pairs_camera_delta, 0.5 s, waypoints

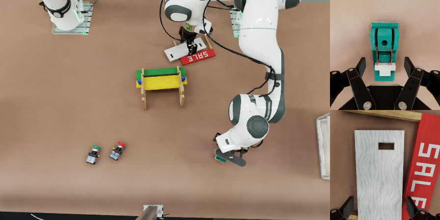R 113 -335 1202, -7 36 93, 43 85 -30, 89. L 280 168 1006, 0 34 94, -90 -41 15, 77. Camera 1033, 0 -34 -94

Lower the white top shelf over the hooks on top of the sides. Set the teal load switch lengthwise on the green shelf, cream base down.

R: position x=-1 y=-1 z=-1 rotation rx=+0.1 ry=+0.0 rz=-0.1 grip=-43 | L: position x=-1 y=-1 z=-1 rotation rx=-0.1 ry=-0.1 rz=-0.4 grip=-42
